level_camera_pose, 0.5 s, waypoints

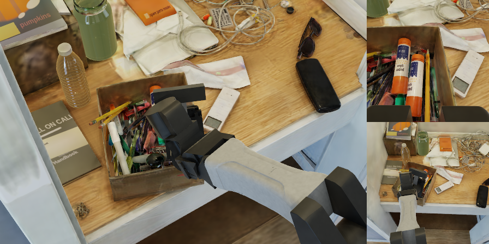R 2 854 525, -6 63 78, 99 -6 12, 4. Camera 940, 0 83 56, 100 0 0
R501714381494563578599494512004

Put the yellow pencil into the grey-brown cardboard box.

R500711381494563578599494512020
